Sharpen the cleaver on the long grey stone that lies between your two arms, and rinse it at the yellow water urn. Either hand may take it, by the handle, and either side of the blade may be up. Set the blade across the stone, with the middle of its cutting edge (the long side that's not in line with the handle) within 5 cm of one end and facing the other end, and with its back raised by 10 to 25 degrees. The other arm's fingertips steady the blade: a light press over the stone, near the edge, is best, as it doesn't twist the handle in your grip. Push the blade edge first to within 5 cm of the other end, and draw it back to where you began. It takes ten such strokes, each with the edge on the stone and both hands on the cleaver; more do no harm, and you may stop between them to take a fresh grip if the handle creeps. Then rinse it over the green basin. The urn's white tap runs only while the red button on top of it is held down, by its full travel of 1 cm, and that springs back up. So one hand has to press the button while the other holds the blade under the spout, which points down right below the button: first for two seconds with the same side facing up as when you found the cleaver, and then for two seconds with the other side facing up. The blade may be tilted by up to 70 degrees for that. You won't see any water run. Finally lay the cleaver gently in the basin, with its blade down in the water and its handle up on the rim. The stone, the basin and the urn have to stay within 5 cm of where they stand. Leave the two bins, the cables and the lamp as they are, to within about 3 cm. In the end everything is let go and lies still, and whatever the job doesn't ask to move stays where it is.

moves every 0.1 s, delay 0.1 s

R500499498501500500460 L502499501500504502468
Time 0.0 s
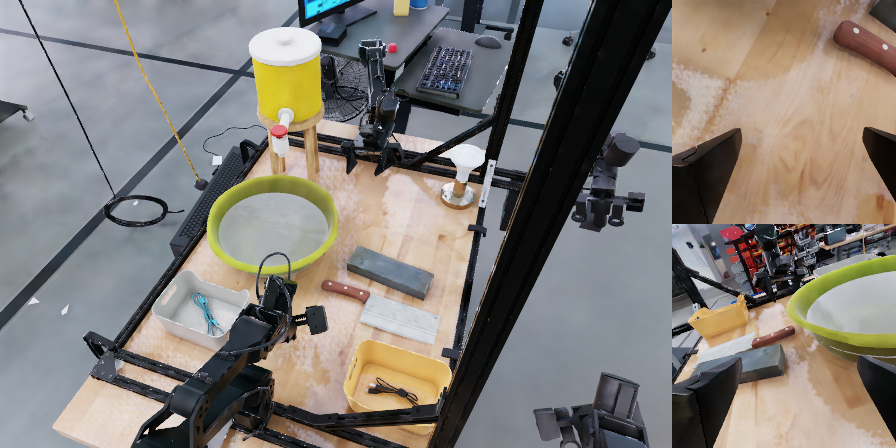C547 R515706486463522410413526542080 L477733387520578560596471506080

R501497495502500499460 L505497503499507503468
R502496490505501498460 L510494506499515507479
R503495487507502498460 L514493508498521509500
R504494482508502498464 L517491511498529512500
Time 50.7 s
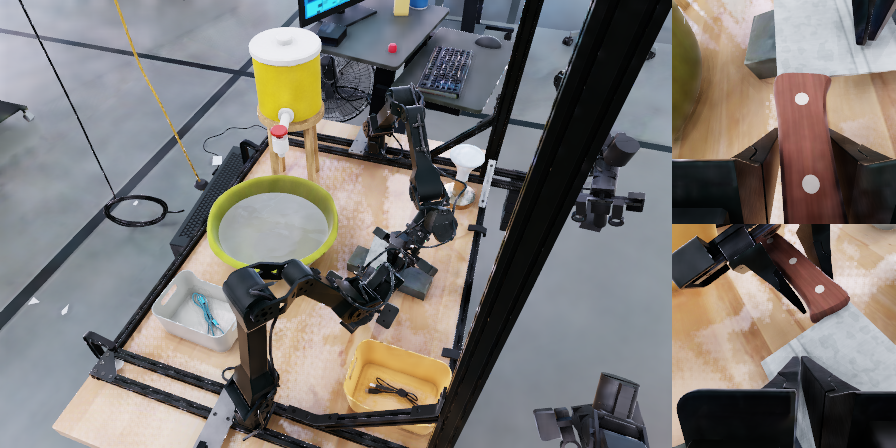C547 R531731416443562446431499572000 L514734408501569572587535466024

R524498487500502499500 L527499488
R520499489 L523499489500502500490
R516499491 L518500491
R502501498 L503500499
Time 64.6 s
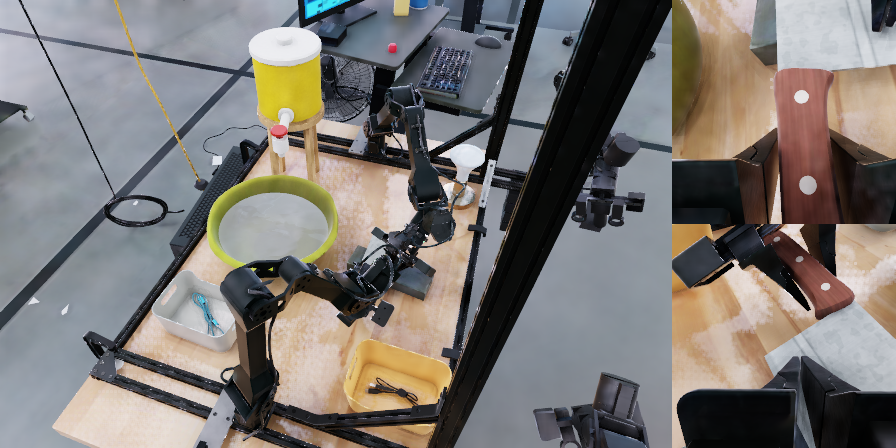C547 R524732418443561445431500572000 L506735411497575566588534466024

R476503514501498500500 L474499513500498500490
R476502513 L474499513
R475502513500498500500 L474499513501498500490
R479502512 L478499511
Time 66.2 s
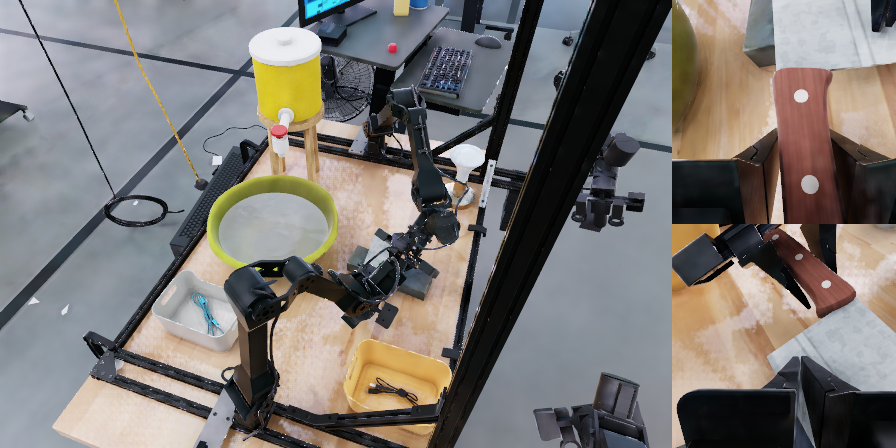C547 R532732415443561446431500572000 L513735407497575567587535466024

R525500487500502499500 L528499488
R521499489 L523498490500501499490
R517500492 L518499492
R503501499 L504499499
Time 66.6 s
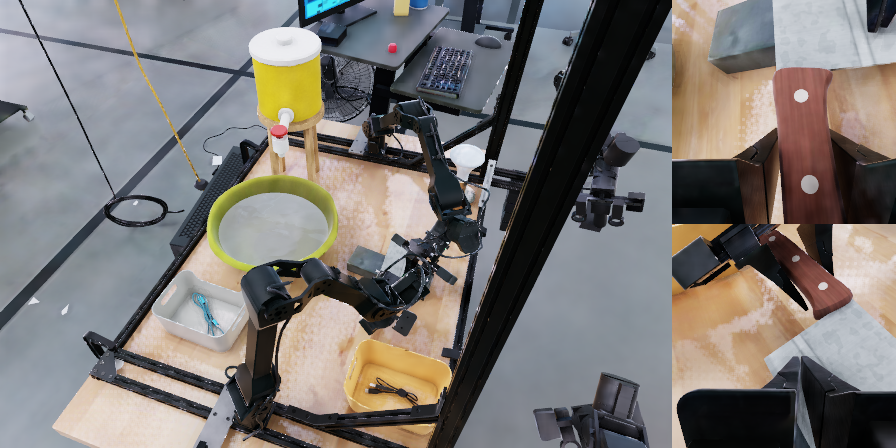C547 R540732411442562447432500574000 L522735403498575566587534464023

R492502504 L491499505
R482503509 L480500510500499500490
R478503512501499500500 L476499513
R475503513501498500500 L474499513501498500490
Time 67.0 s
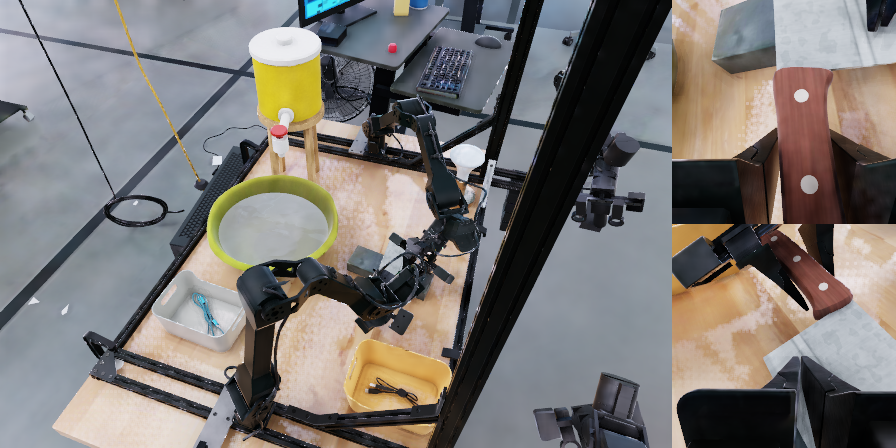C547 R535732414442561447432500574000 L516735406498575566587534464023

R476503513 L474499513
R475502513500498501500 L473499513501498500490
R475502514 L473499513
R476503514501498500500 L474499513500498500490
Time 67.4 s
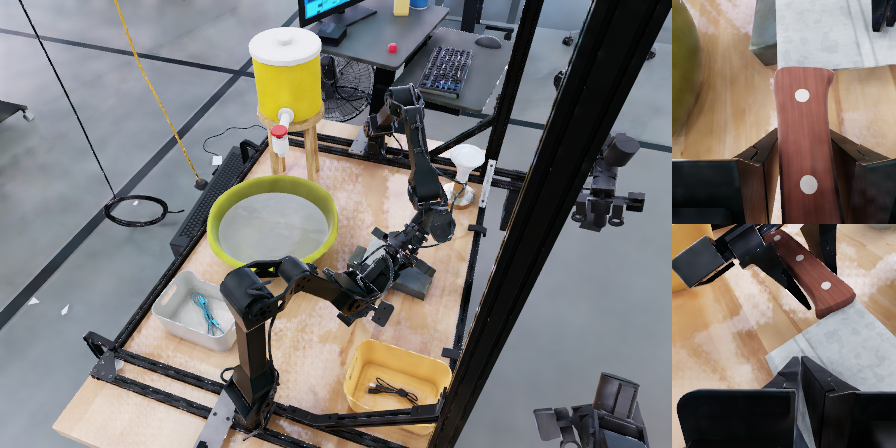C547 R524732418443561445431500572000 L506735411496575566588534466023

R475503513 L474499513500498500490
R475503514501498500500 L473499513
R475502514 L474499514501498500490
R479502512 L478499512
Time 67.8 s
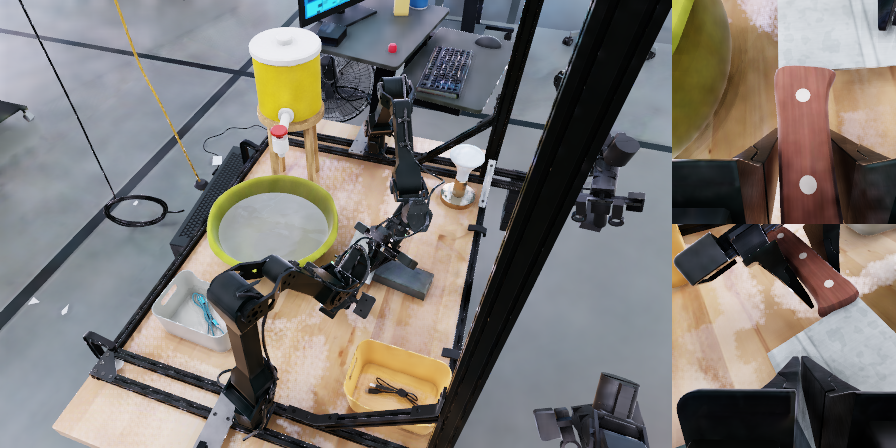C547 R514732423444562444429500571000 L495735416495575566588534468023

R483502510501499500500 L482499509
R492502505 L491499505
R497501502 L497499502
hold
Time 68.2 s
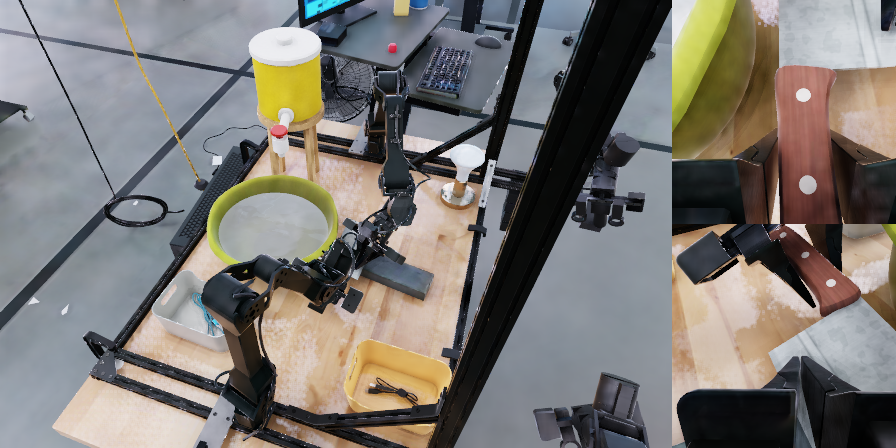C547 R510732425445562444428500570000 L491735418495575566589534469023

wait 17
R504499498 L507500498
R506498496 L513501496
R515498492500501500500 L521501492
R521498489 L526501488500502500490
